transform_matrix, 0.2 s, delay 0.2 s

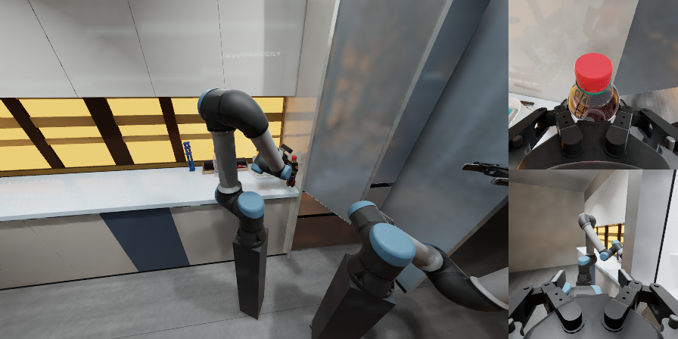R 194 -467 422, -16 99 0, 99 16 0, 85. L 443 137 195, 49 -57 -66, -76 -65 0, 61. Camera -460 52 666, 81 32 -49, 37 -93 0
right matrix: 0.003 0.987 -0.162 0.194 -0.002 0.162 0.987 -0.467 1.000 -0.003 0.003 0.422; gripper: 0.085
left matrix: 0.425 -0.760 0.492 0.443 -0.499 -0.650 -0.572 0.137 0.755 -0.003 -0.656 0.195; gripper: 0.061

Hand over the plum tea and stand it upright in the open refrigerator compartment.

right matrix: 0.003 0.987 -0.161 0.194 -0.002 0.161 0.987 -0.467 1.000 -0.003 0.003 0.422
left matrix: 0.348 -0.844 0.409 0.354 -0.550 -0.537 -0.640 0.100 0.759 -0.002 -0.651 0.261; gripper: 0.021
